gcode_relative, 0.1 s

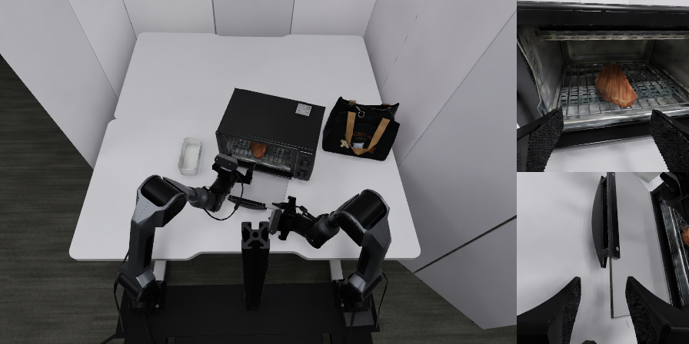R 258 -79 51, 59 53 -61, 80 -23 56, 46. L 429 36 107, 86 -42 -28, -43 -90 1, 87. Camera -186 1 1045, 52 -2 -85, 0 -100 2

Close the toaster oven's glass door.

T1 G91 G1 X0.0 Y0.0 Z0.0 A0.0 B0.0 C0.0 S45.2
T2 G91 G1 X-5.2 Y9.3 Z2.9 A0.3 B0.6 C-1.7 S88.4
